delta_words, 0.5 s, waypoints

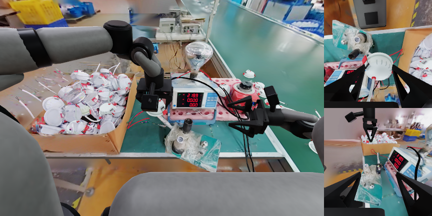R 244 349 307, -93 22 28, 28 -3 96, 89. L -23 328 333, 0 100 -2, -100 0 10, 68. Base. Camera 556, 0 72 70, 100 0 0

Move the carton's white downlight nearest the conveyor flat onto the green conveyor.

R left 17 away 6 cw 5 tipleft 5 L right 71 down 3 away 6 cw 7 close 23 B500500500
